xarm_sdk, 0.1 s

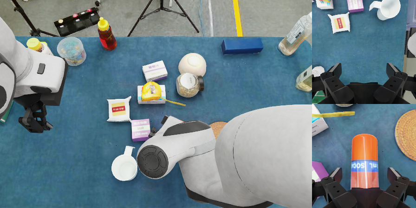R 318 -60 55, 36 -19 -91, -49 -87 -1, 85. L 327 255 305, -3 0 -100, -100 1 3, 85. Camera 134 -4 831, 38 1 -93, 3 -100 0
right.set_servo_cartesian([318.3, -60.3, 54.7, -179.5, -24.1, -29.5])
right.set_gripper_position(849)
left.set_servo_cartesian([327.4, 255.2, 305.5, 178.3, 0.1, -90.5])
left.set_gripper_position(850)

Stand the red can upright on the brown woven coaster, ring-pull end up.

right.set_servo_cartesian([316.7, -58.7, 37.2, -179.7, -22.1, -29.4])
